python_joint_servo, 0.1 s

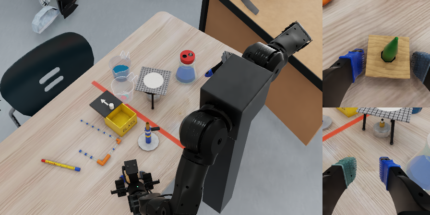R joints -1 75 -61 77 39 16 54, 204 -246 138, 66 64 -39, 70 -72 1, 28. L joints 14 -46 25 66 -21 -22 -18, 207 209 14, 59 -46 -67, -61 -79 0, 57. Camera -186 544 1206, 35 -44 -83, -78 -63 1
right.servo_j([-0.019, 1.309, -1.066, 1.352, 0.673, 0.284, 0.936])
right.gripper.move(0.028)
left.servo_j([0.241, -0.799, 0.432, 1.151, -0.359, -0.390, -0.311])
left.gripper.move(0.057)

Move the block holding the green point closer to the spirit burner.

right.servo_j([-0.025, 1.307, -1.073, 1.340, 0.671, 0.288, 0.931])
right.gripper.move(0.029)
left.gripper.move(0.058)
